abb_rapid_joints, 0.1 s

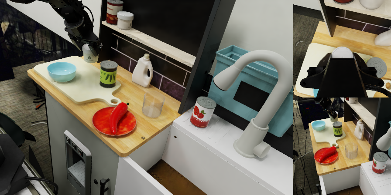R joints 26 3 31 -19 20 27, 333 141 86, 55 14 -82, 25 -97 0, 44. Camera -10 -318 331, 68 48 -56, 66 -74 16
MoveAbsJ [25.8,3.3,30.8,-19.0,20.3,27.0], vmax, fine, tool0;
g_MoveTo 43.6;

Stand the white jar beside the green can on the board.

MoveAbsJ [26.0,8.7,31.8,-24.1,15.9,32.2], vmax, fine, tool0;
g_MoveTo 32.1;
